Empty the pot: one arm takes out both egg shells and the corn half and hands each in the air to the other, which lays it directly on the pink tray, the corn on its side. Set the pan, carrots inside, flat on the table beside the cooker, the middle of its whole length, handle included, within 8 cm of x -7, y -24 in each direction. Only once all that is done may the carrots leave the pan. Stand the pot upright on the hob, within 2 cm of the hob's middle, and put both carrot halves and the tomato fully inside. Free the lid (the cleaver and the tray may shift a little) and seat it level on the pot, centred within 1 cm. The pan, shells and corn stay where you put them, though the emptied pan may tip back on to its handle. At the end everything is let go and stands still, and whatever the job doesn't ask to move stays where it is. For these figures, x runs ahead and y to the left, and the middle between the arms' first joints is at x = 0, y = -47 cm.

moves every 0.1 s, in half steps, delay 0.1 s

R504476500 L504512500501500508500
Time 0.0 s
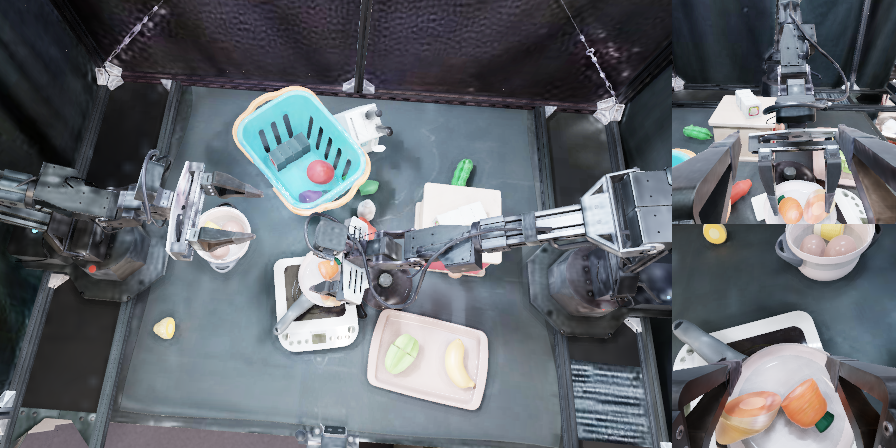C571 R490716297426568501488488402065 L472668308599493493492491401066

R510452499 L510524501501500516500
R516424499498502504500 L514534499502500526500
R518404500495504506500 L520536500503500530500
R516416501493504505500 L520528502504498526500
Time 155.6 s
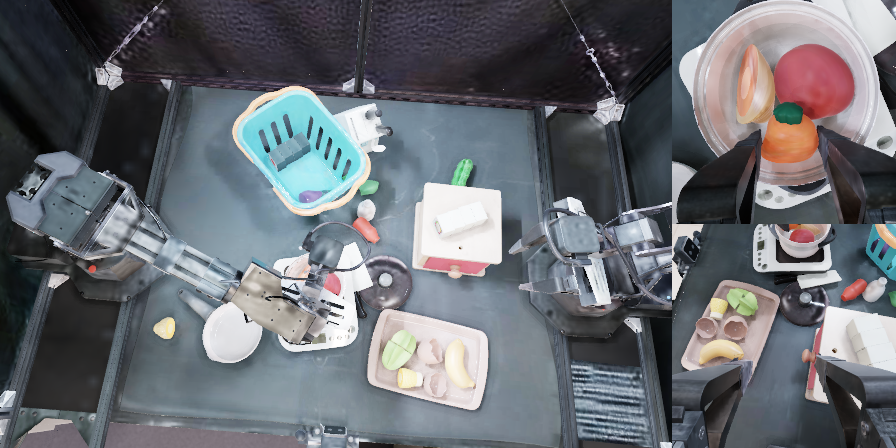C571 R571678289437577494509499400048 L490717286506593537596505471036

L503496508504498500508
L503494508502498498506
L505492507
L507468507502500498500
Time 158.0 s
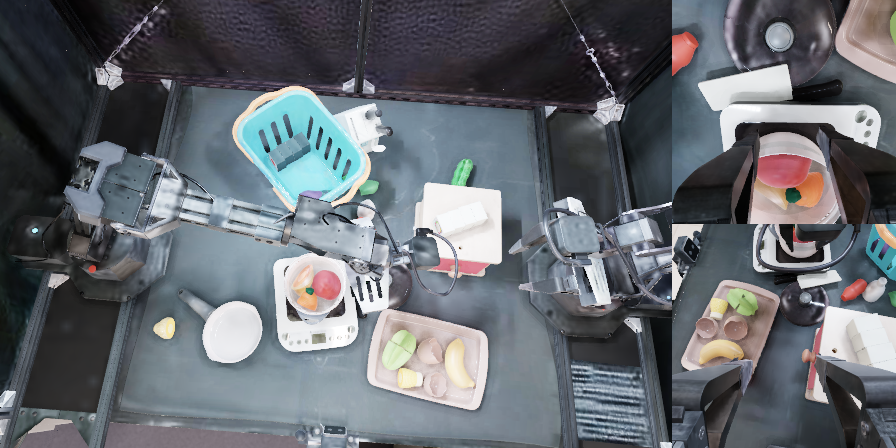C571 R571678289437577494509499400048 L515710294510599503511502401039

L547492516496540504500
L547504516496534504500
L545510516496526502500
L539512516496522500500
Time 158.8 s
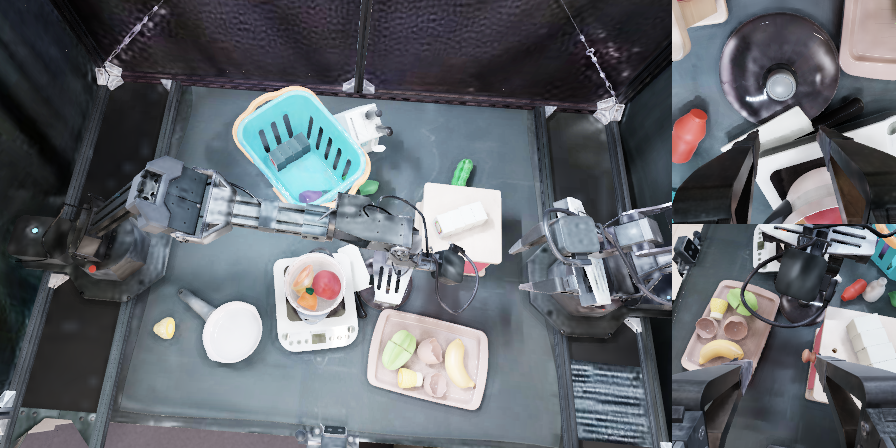C571 R571678289437577494509499400048 L524718297503600498482498402039

L519494508501500492500
L517494508501500494500
L515494507
L517494508501500494500
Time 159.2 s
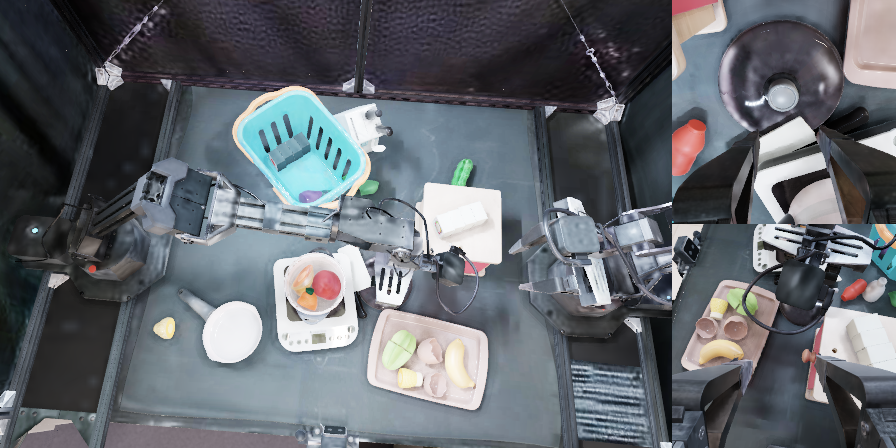C571 R571678289437577494509499400048 L525721297502600498482498402039

L517488508499500492500
L518482506499500492500
L515478507501500492500
L511478507501500494500
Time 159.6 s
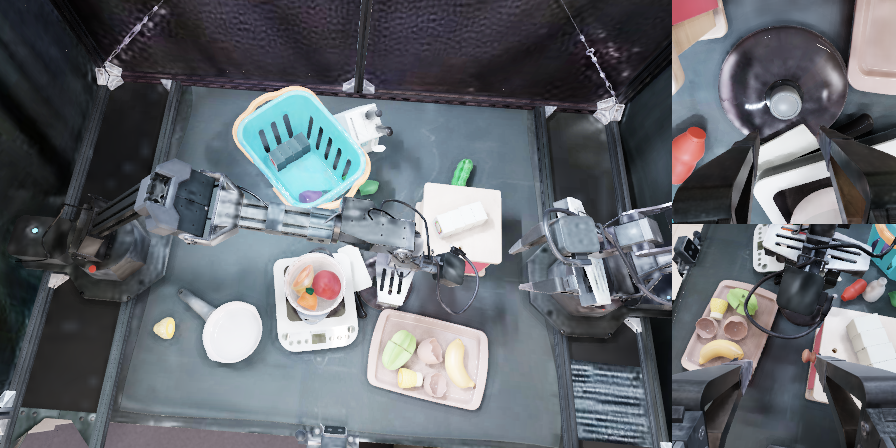C571 R571678289437577494509499400048 L526722297503600497482498402039

L512476505501500494500
L512478505501500494500
L512476505501500494500
L512478505501500494500
L514476505501500494500
L514476505501500492500
L514476505501500492500
L512476505501500492500
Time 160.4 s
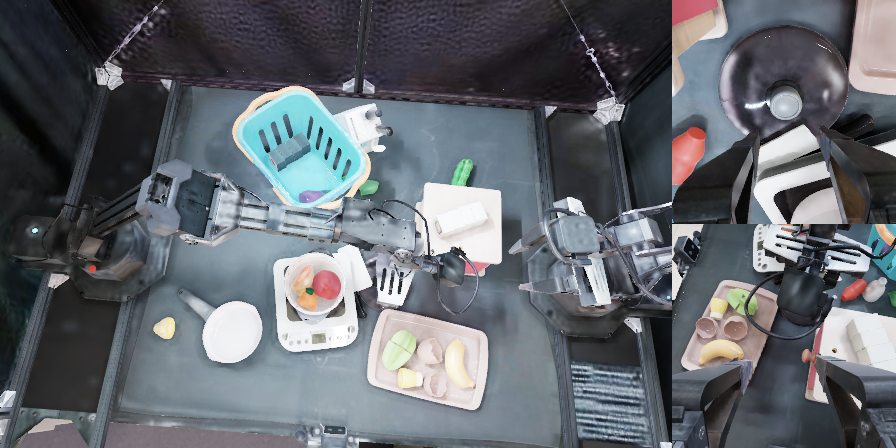C571 R571678289437577494509499400048 L526723297503600498482498402039

L510476505501500494500
L510476505
L510476505
L510476505501500494500
L510476505499500494500
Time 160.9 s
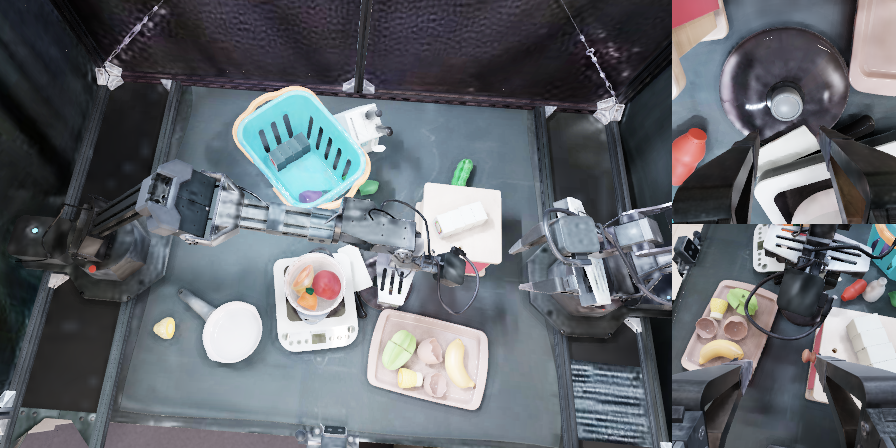C571 R571678289437577494509499400048 L526723298503600498482498402039

L510476505501500494500
L510476505501500494500
L512476505501500494500
L510476505501500494500
L510476505501500494500
L512476505501500494500
L512476505501500494500
L512476505501500494500
L512474505499500492500
L512474505499500492500
L512476505501500494500
L509476507
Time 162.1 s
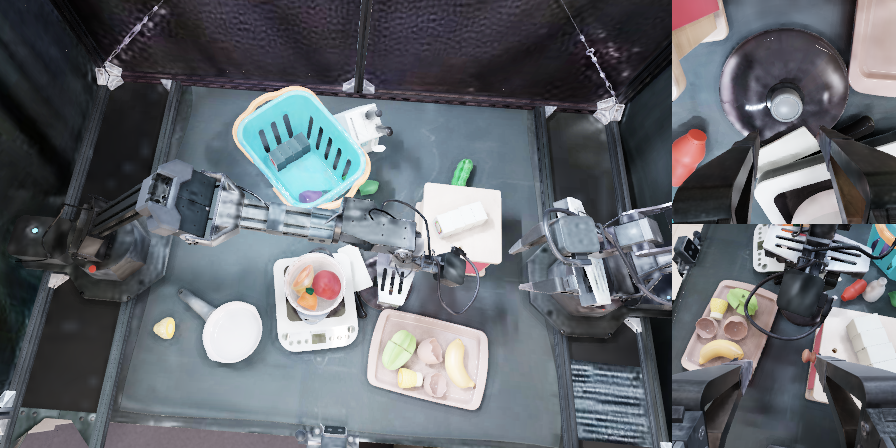C571 R571678289437577494509499400048 L526723297503600497482498402039

L510474505501500494500
L512474505501500492500
L512476505501500492500
L516490503500500496500
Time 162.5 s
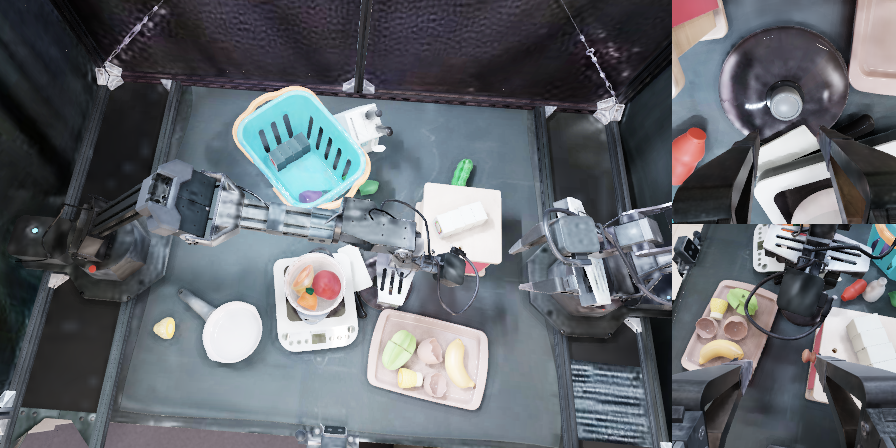C571 R571678289437577494509499400048 L526723298503600498482498402039

L518502504500500500500
L518502504
L516498503
L516494505
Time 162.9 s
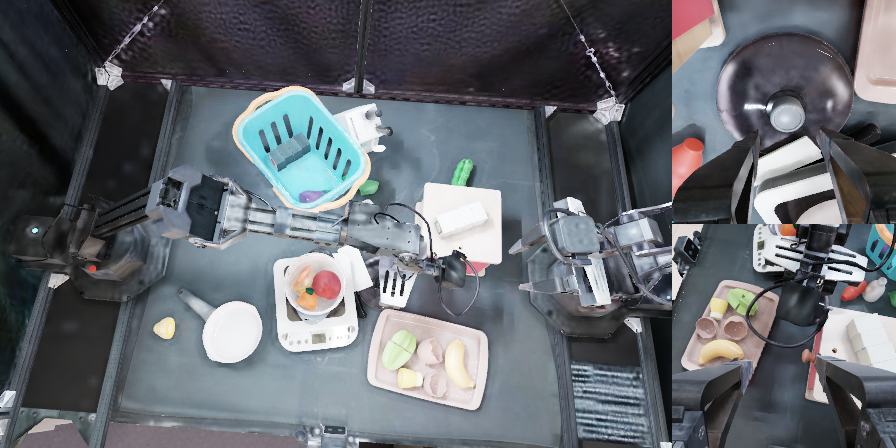C571 R571678289437577494509499400048 L527726297500600498482498402039

L516494503501500494500
L514494505
L512494503
L514492503501500494500
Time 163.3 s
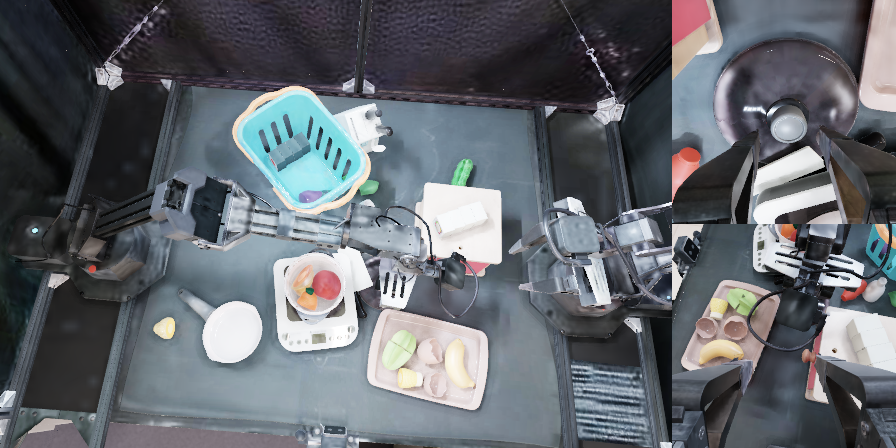C571 R571678289437577494509499400048 L527729297500600498482498402039

L512494503
L510492503
L510484503
L508484503
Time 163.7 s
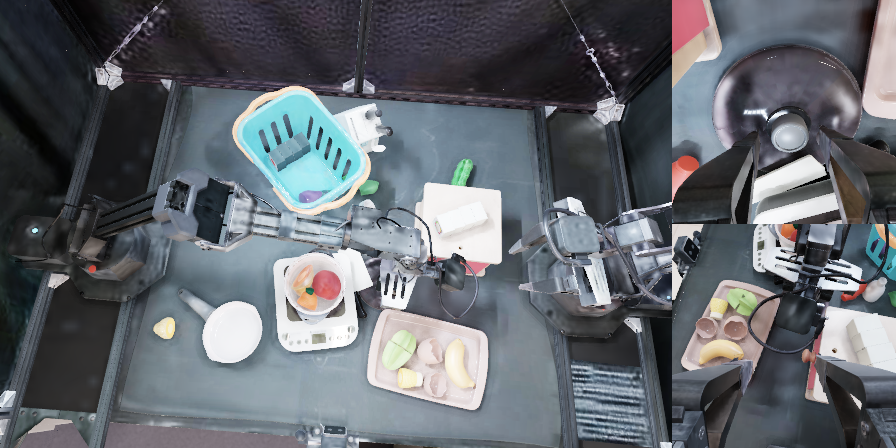C571 R571678289437577494509499400048 L527731297500600498482498402039

L510482503
L510480503
L508482505
L508482503
L508480503
L508482503
L508480503
L508482503
L508482503
L508482503
L508482503
L508482503
L508482503
L508482503
L508484503
L506484503
L504486502
L504488502
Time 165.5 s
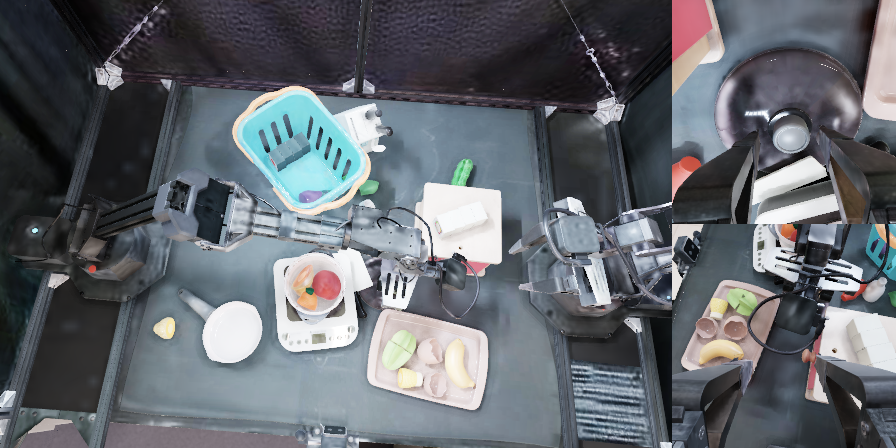C571 R571678289437577494509499400048 L528730297501600498482498402039

L504490502
L504490502
L504490502
L504490502
L498492502
L494496501
L494498501
L494502501
L492504501500500502461
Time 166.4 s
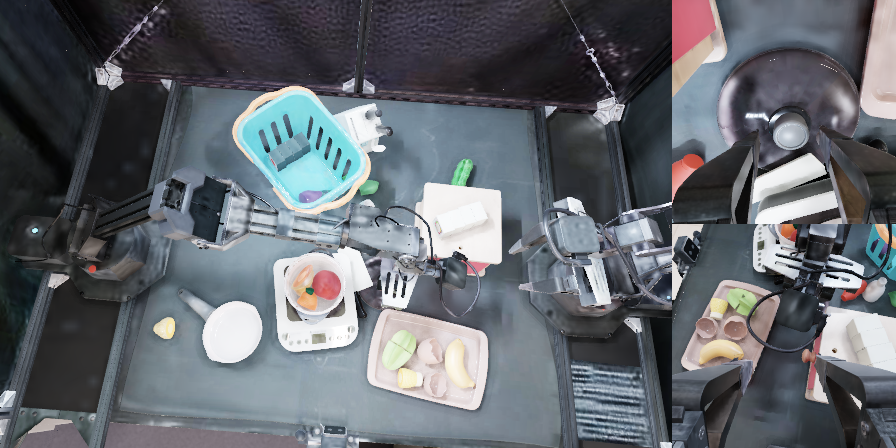C571 R571678289437577494509499400048 L528729297503600498482498402039

L492504501500500502461
L494502499500500500475
L494504501502500502495
L494504501
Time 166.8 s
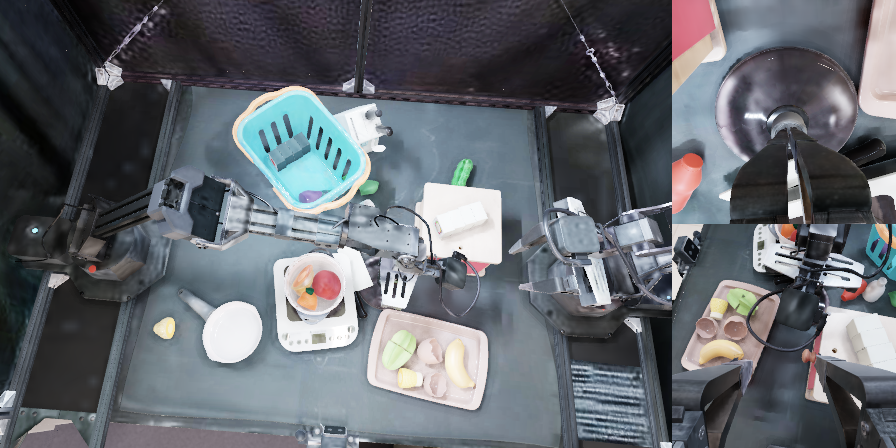C571 R571678289437577494509499400048 L528729298503600498482499402000

L494504499
L494506499
L496506498
L496506498
L496506498
L496506498
L496506498
L496506498
L496506498
L496506498
L496506498
L496506498
L496506498
L496504498
L496506500
L496504502
L496504500
L496504500
L496504500
L496504500
L496504500
L498504500
L498504500
L496504500
L496504500
hold
L498502500500500502538
L498502502500500502538
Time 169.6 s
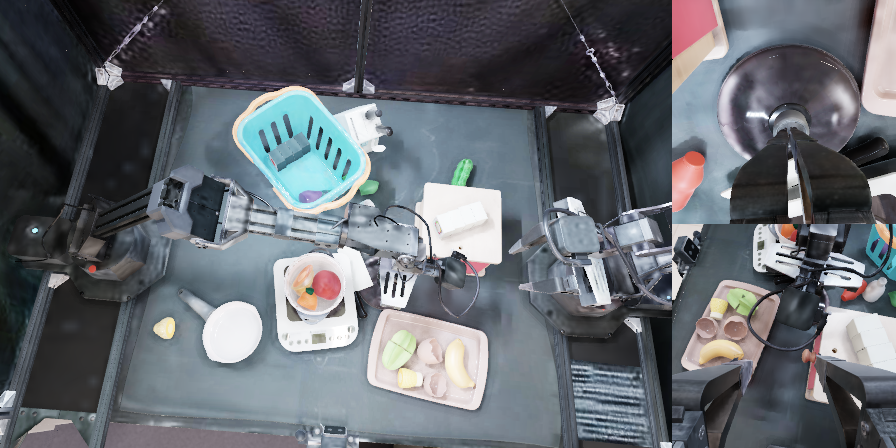C571 R571678289437577494509499400048 L528729298503600499482500402009

L498502498498500500528
L500504496498500500509
L502502496
L504496498
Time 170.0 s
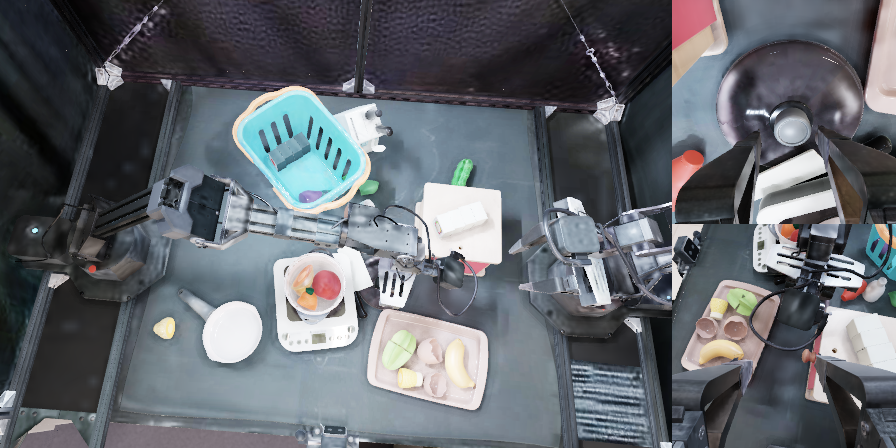C571 R571678289437577494509499400048 L527729298502600498482499402037

L502500498
L502504498
L502504498
hold
hold
